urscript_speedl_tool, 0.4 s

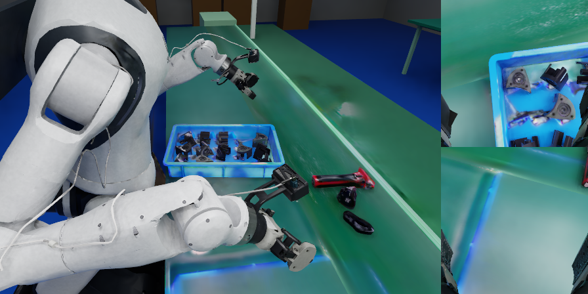R 145 479 403, 74 59 32, 42 -3 -91, 120. L 142 455 1108, 81 58 -9, -13 3 -99, 120. Camera 707, 0 55 84, 100 0 0

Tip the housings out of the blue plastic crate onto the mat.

speedl(in_tool([-0.011, -0.090, 0.016, 0.15, -0.21, 0.13]), a=5) # right
rq_move(23) # right
speedl(in_tool([-0.040, -0.012, -0.013, -0.11, -0.21, -0.06]), a=5) # left
rq_move(24) # left
